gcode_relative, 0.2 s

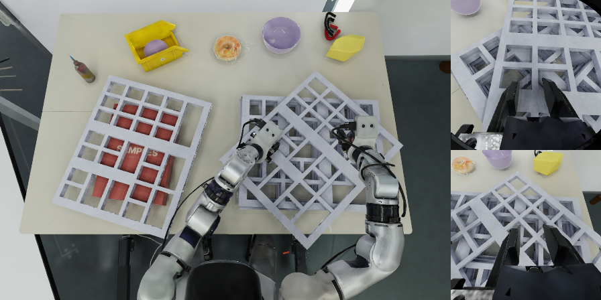R 405 -323 146, 77 4 -64, 5 -100 0, 34. L 396 -129 88, 52 -56 -64, -71 -70 4, 35. Camera 149 2 880, 26 1 -97, 1 -100 -1

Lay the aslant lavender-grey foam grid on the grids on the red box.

T1 G91 G1 X0.0 Y-1.2 Z-0.2 A-0.2 B0.0 C-0.2 S35.0
T2 G91 G1 X-0.1 Y-0.7 Z0.1 A0.0 B0.0 C0.0 S35.1
